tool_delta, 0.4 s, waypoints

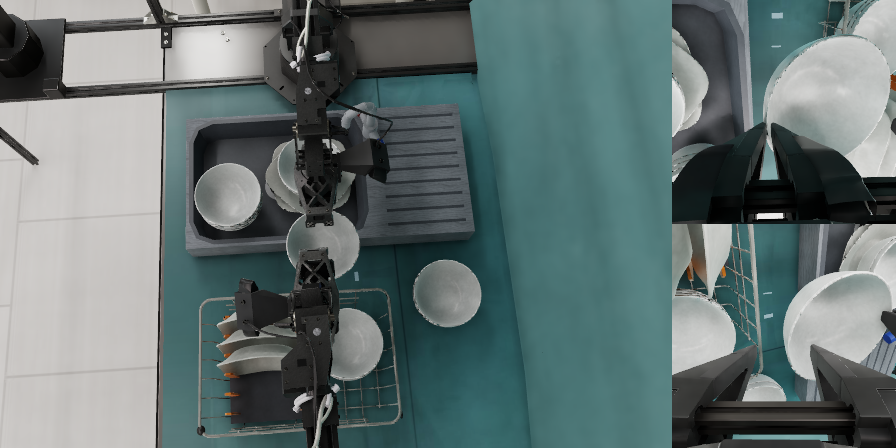R -28 1053 205, 0 92 39, -7 -39 92, 42. L -31 1072 345, 3 95 -32, 7 -32 -94, 2. Camera 1275, 0 96 29, 100 0 0

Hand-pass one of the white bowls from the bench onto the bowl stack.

R499504496498501500501 L496498500499499503498
